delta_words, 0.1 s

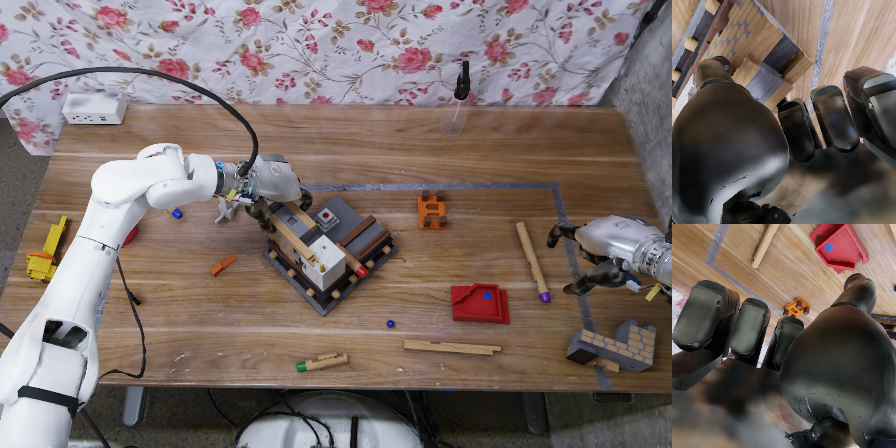R 378 771 350, -26 97 -2, 9 0 -100, 69, tips -6 -132 242, -6 -216 242, 9 -150 145, 31 -152 139, 49 -153 126. L -103 874 506, 0 100 -1, 73 1 69, 60, tips -38 138 229, -39 212 227, -17 159 128, 3 163 122, 21 171 111. Camera 1041, 0 87 49, 100 0 0

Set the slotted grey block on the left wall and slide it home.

R right 0 tipaway 0 open 2t500500500i500501500m500500500 L right 1 down 2 tipleft 1 close 44i500500500
